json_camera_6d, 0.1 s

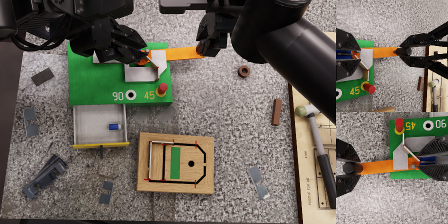R 75 -140 862, -18 24 95, -4 -97 23, 22. L -59 -125 841, 57 14 81, 8 97 -23, 15. Camera 866, 18 -23 -96
{"right": {"position": [0.075, -0.140, 0.862], "rotation": [-0.983, 0.001, -0.185, -0.044, -0.972, 0.232], "gripper": 0.022}, "left": {"position": [-0.059, -0.125, 0.841], "rotation": [0.819, -0.190, -0.541, 0.076, 0.971, -0.225], "gripper": 0.015}}

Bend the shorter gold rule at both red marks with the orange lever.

{"right": {"position": [0.075, -0.141, 0.862], "rotation": [-0.983, -0.003, -0.184, -0.040, -0.973, 0.229], "gripper": 0.009}, "left": {"position": [-0.059, -0.124, 0.841], "rotation": [0.819, -0.189, -0.541, 0.076, 0.972, -0.224], "gripper": 0.016}}
